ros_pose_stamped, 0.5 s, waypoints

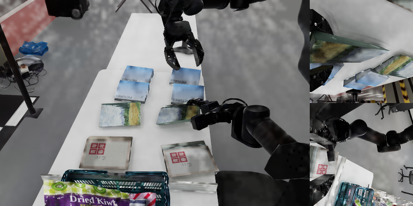R 353 -108 341, -29 74 -60, 93 37 0, 68. L 311 -197 57, 49 -66 -57, 29 -50 82, 65. Camera 443 616 764, 2 -78 -63, -100 -3 0
right_pose: {position: {x: 0.3529, y: -0.1085, z: 0.3409}, orientation: {x: -0.503, y: -0.740, z: -0.251, w: 0.370}}
right_gripper: {position: 0.0679}
left_pose: {position: {x: 0.3105, y: -0.1969, z: 0.0569}, orientation: {x: 0.850, y: 0.251, z: 0.160, w: 0.435}}
left_gripper: {position: 0.0649}

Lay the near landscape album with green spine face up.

right_pose: {position: {x: 0.3528, y: -0.1085, z: 0.3408}, orientation: {x: -0.503, y: -0.740, z: -0.251, w: 0.370}}
right_gripper: {position: 0.0692}
left_pose: {position: {x: 0.3001, y: -0.1869, z: 0.0319}, orientation: {x: 0.887, y: 0.289, z: 0.113, w: 0.342}}
left_gripper: {position: 0.0743}
